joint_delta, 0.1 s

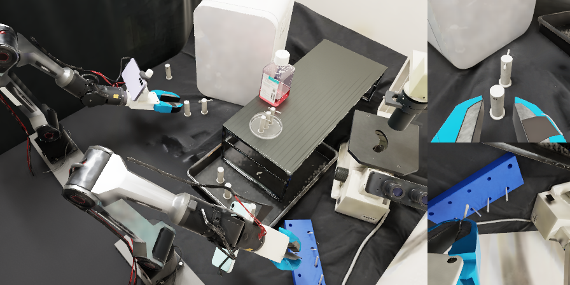R joints -59 65 -39 28 38 -48, 230 -506 111, 54 -32 -78, 83 34 43, 2. L joints -20 84 -18 0 -33 136, 391 114 74, 82 -33 -47, -37 -93 0, 30. Camera -108 -562 904, 44 44 -79, 71 -71 0

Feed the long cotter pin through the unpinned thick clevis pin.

R586442553485460645498 L513466514562516516501
